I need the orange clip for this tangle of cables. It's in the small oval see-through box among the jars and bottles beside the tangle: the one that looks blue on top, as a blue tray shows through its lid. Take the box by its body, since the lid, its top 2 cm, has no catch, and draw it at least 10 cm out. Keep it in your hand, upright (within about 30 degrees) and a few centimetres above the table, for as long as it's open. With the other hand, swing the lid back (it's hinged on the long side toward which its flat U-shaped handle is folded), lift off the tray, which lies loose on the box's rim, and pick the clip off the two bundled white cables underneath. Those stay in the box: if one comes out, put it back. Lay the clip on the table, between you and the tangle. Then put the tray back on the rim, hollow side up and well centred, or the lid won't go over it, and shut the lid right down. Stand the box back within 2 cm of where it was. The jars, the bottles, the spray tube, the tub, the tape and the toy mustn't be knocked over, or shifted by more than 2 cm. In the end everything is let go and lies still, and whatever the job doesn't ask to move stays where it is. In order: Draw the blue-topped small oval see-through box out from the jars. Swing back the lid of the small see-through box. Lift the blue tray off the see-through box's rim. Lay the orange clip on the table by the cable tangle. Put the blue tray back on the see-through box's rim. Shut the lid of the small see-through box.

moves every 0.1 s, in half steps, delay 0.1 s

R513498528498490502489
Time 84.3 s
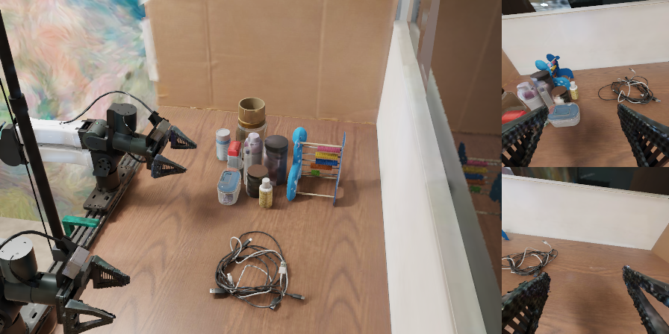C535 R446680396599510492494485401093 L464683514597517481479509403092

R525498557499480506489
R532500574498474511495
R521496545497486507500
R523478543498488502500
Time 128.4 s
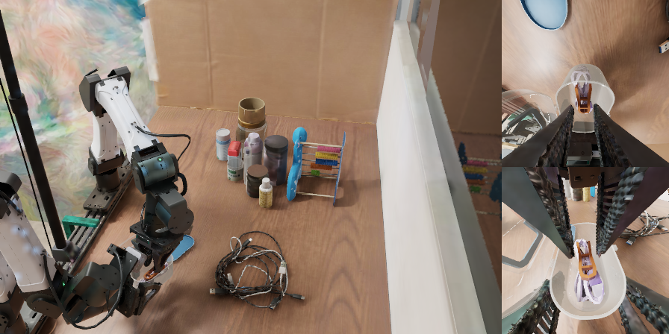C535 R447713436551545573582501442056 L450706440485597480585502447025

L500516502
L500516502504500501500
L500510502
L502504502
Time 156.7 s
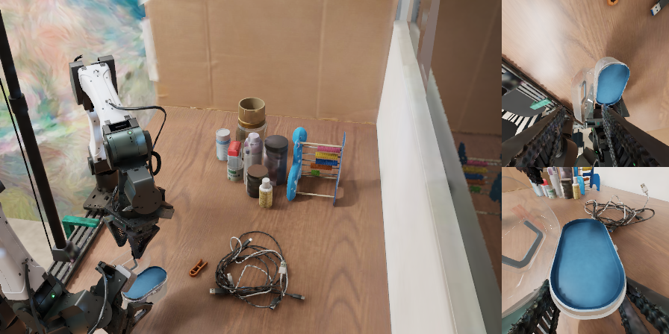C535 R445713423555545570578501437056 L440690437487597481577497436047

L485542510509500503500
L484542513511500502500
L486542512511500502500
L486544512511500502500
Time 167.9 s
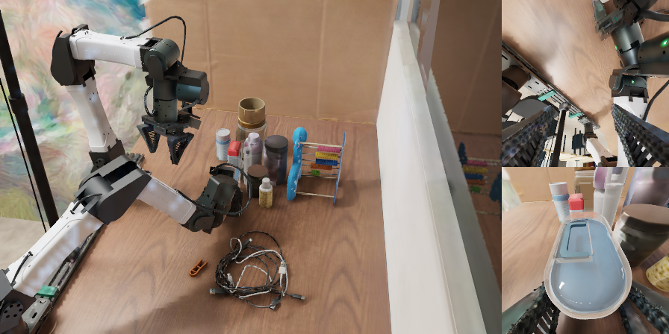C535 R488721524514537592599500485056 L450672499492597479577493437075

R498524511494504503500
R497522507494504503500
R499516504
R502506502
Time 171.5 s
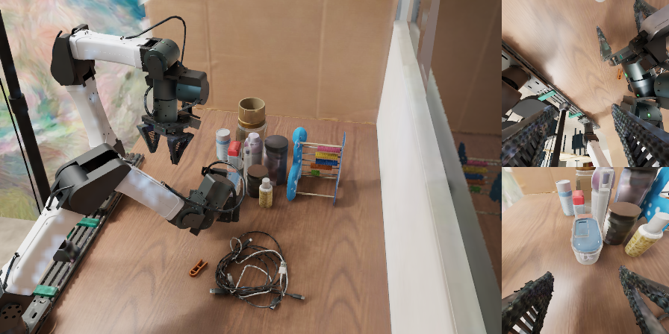C535 R484713508514547587599502484083 L450672499492597479577493437076

R500504500
R500504500
hold
hold
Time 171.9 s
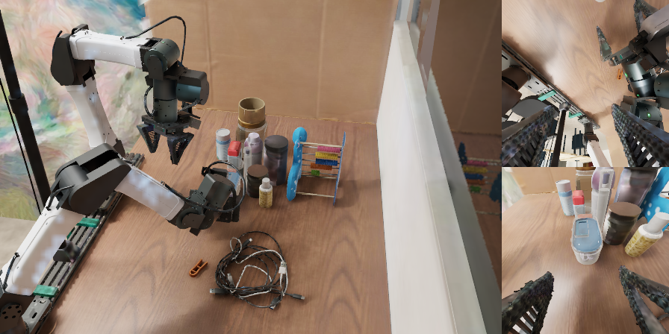C535 R484713508514547587599502484083 L450672499492597479577493437076

hold
hold
hold
hold
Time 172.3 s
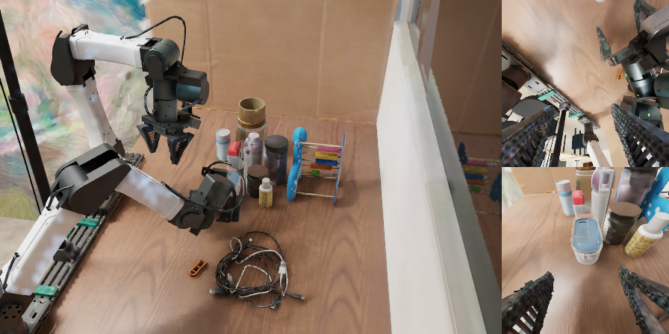C535 R484713508514547587599502484083 L450672499492597479577493437076

hold
hold
hold
hold
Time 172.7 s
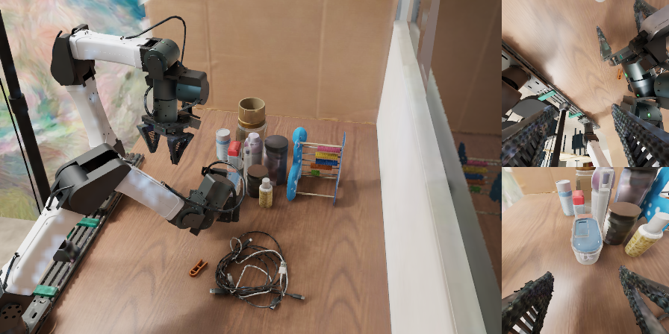C535 R484713508514547587599502484083 L450672499492597479577493437076

done
